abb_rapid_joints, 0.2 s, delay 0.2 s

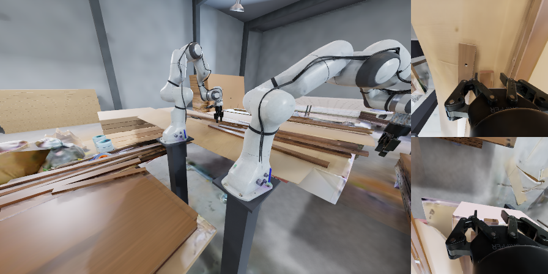R joints -38 54 10 -66 -5 116 -129, 645 -706 405, -1 10 -100, -99 -15 0, 71. L joints 28 15 -23 -140 1 155 87, 490 355 390, 2 -9 -100, 99 14 1, 66. Camera -492 -571 737, 61 71 -36, 76 -65 1
T_ROB_R: MoveAbsJ [-38.0,54.0,10.3,-66.5,-4.9,115.9,-128.9], vmax, fine, tool0;
T_ROB_R: g_MoveTo 71.5;
T_ROB_L: MoveAbsJ [28.3,14.9,-22.8,-140.4,0.6,155.3,86.6], vmax, fine, tool0;
T_ROB_L: g_MoveTo 66.2;

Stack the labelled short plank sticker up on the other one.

T_ROB_R: g_MoveTo 71.8;
T_ROB_L: MoveAbsJ [25.9,19.0,-20.7,-139.3,3.7,157.5,83.8], vmax, fine, tool0;
T_ROB_L: g_MoveTo 65.9;
